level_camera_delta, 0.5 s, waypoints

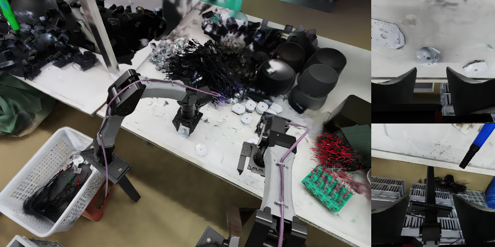R 242 756 253, 4 99 13, 95 0 -32, 86. L -8 874 503, 0 100 0, 90 0 -44, 58. Camera 908, 0 85 53, 100 0 0

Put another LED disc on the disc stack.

R500500501500501500501 L495518507500500499499
